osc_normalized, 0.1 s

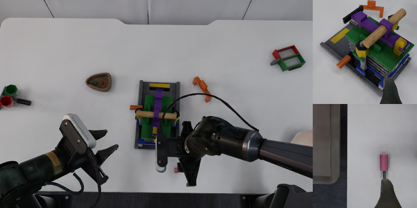R 129 -71 140, -4 16 -99, 100 1 -4, 41. L 152 118 255, 50 -64 -59, -78 -63 2, 40. Camera -1 1 858, 38 0 -92, -1 -100 0

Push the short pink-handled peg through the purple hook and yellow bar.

[-0.012, 0.000, -0.039, -0.029, -0.005, 0.011, 0.17, 0.000, 0.000, 0.000, 0.000, 0.000, 0.000, 0.18]
